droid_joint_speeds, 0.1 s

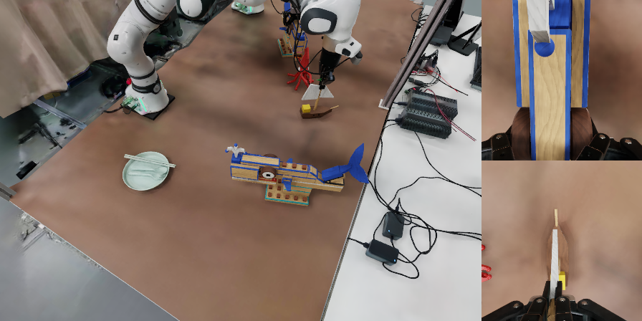R joints 27 47 -7 -64 5 111 -14, 703 -228 176, 0 0 -100, 56 -83 0, 8. L joints -49 13 7 -123 -4 138 17, 433 152 149, 1 -4 -100, -82 -58 2, 72. Camera 838 -1160 901, -28 50 -82, 88 48 -1

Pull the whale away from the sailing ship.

[0.00, 0.00, 0.00, 0.00, 0.00, 0.00, 0.00, 1.00, 0.00, -0.02, 0.00, -0.04, 0.02, 0.01, 0.00, 0.63]
